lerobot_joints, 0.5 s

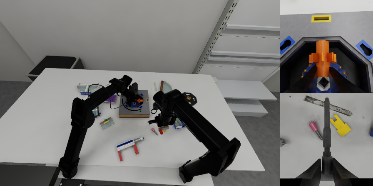R joints 32 92 87 -89 -1 17, 217 -177 125, -3 -2 -100, 25 -97 1, 16. L joints -30 130 118 -51 26 55, 435 -18 61, 10 -58 -81, -100 -6 -8, 18. Camera -59 -33 739, 64 -1 -77, 2 -100 3
{"right_j1.pos": 31.7, "right_j2.pos": 92.3, "right_j3.pos": 86.9, "right_j4.pos": -89.4, "right_j5.pos": -0.6, "right_j6.pos": 17.4, "right_grip.pos": 18, "left_j1.pos": -29.6, "left_j2.pos": 129.6, "left_j3.pos": 117.5, "left_j4.pos": -50.9, "left_j5.pos": 25.9, "left_j6.pos": 54.7, "left_grip.pos": 20}

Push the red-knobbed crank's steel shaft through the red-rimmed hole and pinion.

{"right_j1.pos": 24.1, "right_j2.pos": 98.3, "right_j3.pos": 96.4, "right_j4.pos": -90.7, "right_j5.pos": -6.8, "right_j6.pos": -12.7, "right_grip.pos": 0, "left_j1.pos": -29.5, "left_j2.pos": 129.8, "left_j3.pos": 117.3, "left_j4.pos": -50.7, "left_j5.pos": 26.9, "left_j6.pos": 55.0, "left_grip.pos": 0}
